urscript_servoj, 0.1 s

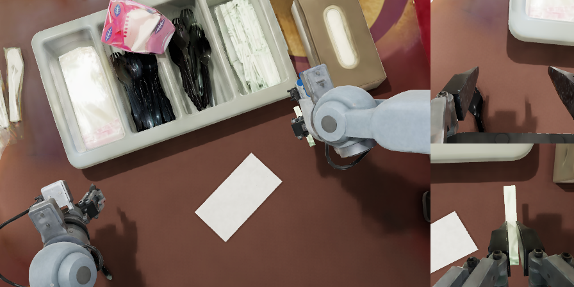R joints 11 39 -92 103 121 -19 41, 379 -223 134, 17 3 -98, 18 -98 0, 10. L joints 92 -68 -22 -117 -53 42 -41, 329 245 147, 50 5 -86, 22 -97 7, 71. Camera 168 2 1349, 17 -3 -99, -20 -98 0
servoj([0.1971, 0.6795, -1.6105, 1.7908, 2.1132, -0.3322, 0.7098]) # right
rq_move(231) # right
servoj([1.6032, -1.1903, -0.3844, -2.0485, -0.9198, 0.7386, -0.7124]) # left
rq_move(78) # left

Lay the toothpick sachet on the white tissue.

servoj([0.1691, 0.7074, -1.5975, 1.8114, 2.0920, -0.3256, 0.7394]) # right
rq_move(255) # right
servoj([1.5958, -1.1818, -0.3807, -2.0364, -1.0017, 0.7422, -0.7800]) # left
rq_move(100) # left
